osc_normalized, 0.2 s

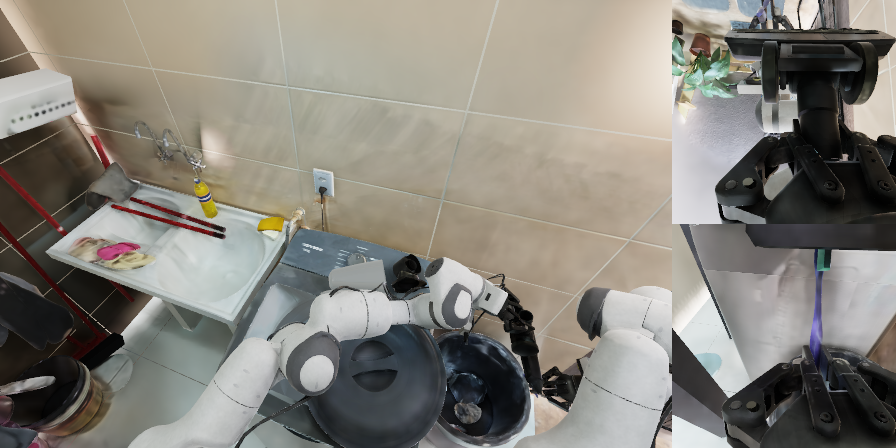R 293 -553 -117, 15 86 -49, 98 -17 -1, 13. L 390 -466 153, -20 -84 -51, 98 -21 -3, 40. Camera -69 58 1034, 70 3 -71, 1 -100 -3

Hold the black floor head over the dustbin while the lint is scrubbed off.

[0.000, 0.012, 0.006, 0.000, 0.000, 0.000, 0.99, 0.001, -0.004, -0.005, 0.006, 0.002, 0.001, 1.00]
